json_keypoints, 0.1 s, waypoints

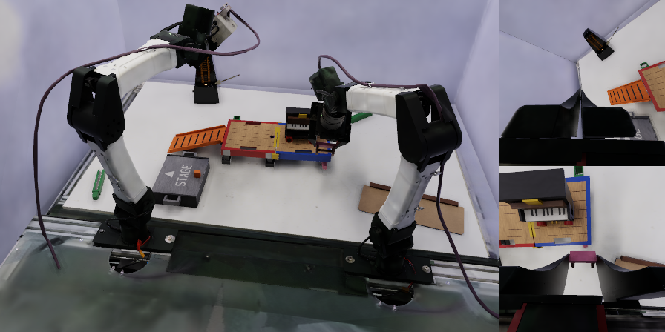R 319 -148 121, 63 3 -78, 0 -100 -3, 56. L 397 241 322, 92 17 -35, -13 -70 -70, 0. Camera -714 -79 863, 77 11 -63, 14 -99 0
{"right": {"points": [243.2, -150.8, 214.5, 318.4, -109.8, 122.3, 318.7, -185.5, 120.1]}, "left": {"points": [286.3, 221.0, 364.0, 395.8, 234.4, 315.5, 398.4, 248.4, 329.5]}}

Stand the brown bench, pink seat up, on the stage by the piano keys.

{"right": {"points": [243.1, -105.8, 218.2, 344.3, -75.1, 154.0, 343.0, -135.1, 151.4]}, "left": {"points": [279.8, 222.8, 372.9, 389.9, 232.6, 325.1, 392.6, 247.1, 338.7]}}
